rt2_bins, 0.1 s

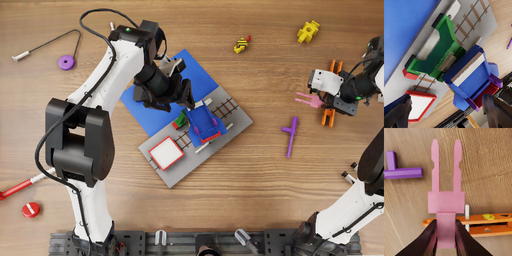R 359 -335 80, 10 23 -97, 94 -34 2, 17. L 340 60 117, -24 -49 -84, -11 -84 53, 68. Camera 29 21 890, 31 1 -95, -1 -100 -1

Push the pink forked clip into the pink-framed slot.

0 133 138 128 128 128 139 255 128 129 127 120 125 121 64
